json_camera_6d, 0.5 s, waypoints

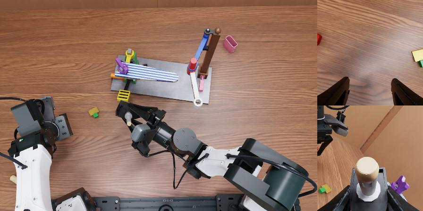R -83 20 758, -84 -53 12, 45 -80 -40, 40. L -320 60 849, -13 -14 98, 96 -28 8, 49. Camera 912, 0 -33 -95
{"right": {"position": [-0.083, 0.020, 0.758], "rotation": [-0.312, 0.285, -0.906, 0.446, -0.798, -0.405], "gripper": 0.040}, "left": {"position": [-0.320, 0.060, 0.849], "rotation": [-0.259, -0.951, -0.170, 0.958, -0.276, 0.084], "gripper": 0.049}}

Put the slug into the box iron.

{"right": {"position": [-0.083, 0.020, 0.758], "rotation": [-0.312, 0.285, -0.906, 0.446, -0.798, -0.405], "gripper": 0.000}, "left": {"position": [-0.460, 0.086, 0.860], "rotation": [0.303, -0.849, -0.434, 0.913, 0.389, -0.123], "gripper": 0.051}}
